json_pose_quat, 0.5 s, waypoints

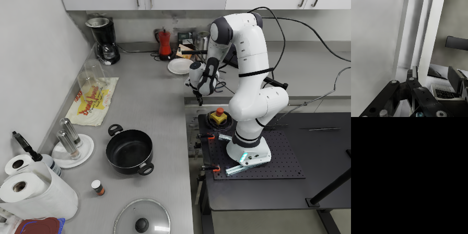R 160 -470 0, -17 -13 -98, -18 98 -10, 49. Camera 349 607 1000, -1 -68 -73, -100 2 0
{"arm": {"position": [0.160, -0.470, 0.000], "rotation": [0.090, 0.085, -0.991, 0.057], "gripper": 0.049}}

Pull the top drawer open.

{"arm": {"position": [0.226, -0.473, -0.023], "rotation": [0.035, -0.008, -0.997, 0.066], "gripper": 0.050}}
